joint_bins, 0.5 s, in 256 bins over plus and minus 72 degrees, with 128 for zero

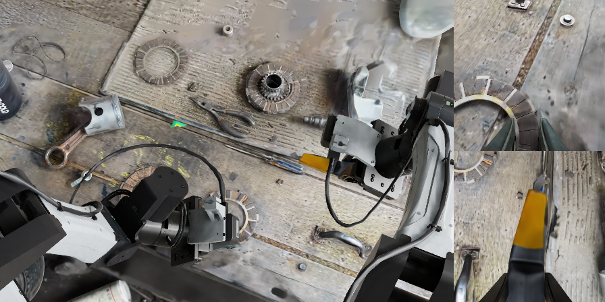R joints 0 123 105 -75 -29 -98, 405 -150 111, -5 49 -87, 99 12 1, 25. L joints -31 99 24 31 28 25, 255 -10 16, 31 -72 -62, -92 -39 -1, 19. Camera 20 -105 1051, 34 14 -93, 38 -93 0

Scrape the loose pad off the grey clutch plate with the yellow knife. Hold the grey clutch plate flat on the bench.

119 148 119 134 116 113 21 126 130 127 128 126 127 13
